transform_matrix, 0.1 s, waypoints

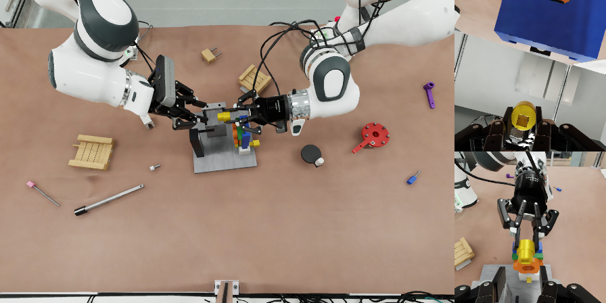R 486 -52 329, -9 76 -64, 99 12 0, 46. L 479 24 290, 7 -98 -18, 96 11 -27, 32. Camera 827 30 932, -34 -2 -94, 0 100 -2
right matrix: -0.072 0.993 -0.090 0.486 0.635 0.116 0.764 -0.052 0.769 -0.002 -0.639 0.329; gripper: 0.046
left matrix: -0.286 0.956 0.065 0.479 0.155 0.113 -0.981 0.024 -0.946 -0.270 -0.180 0.290; gripper: 0.032

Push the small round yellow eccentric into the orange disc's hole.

right matrix: -0.067 0.994 -0.086 0.487 0.639 0.109 0.762 -0.051 0.766 -0.004 -0.642 0.329
left matrix: -0.283 0.957 0.066 0.480 0.149 0.112 -0.983 0.026 -0.948 -0.268 -0.174 0.292; gripper: 0.000
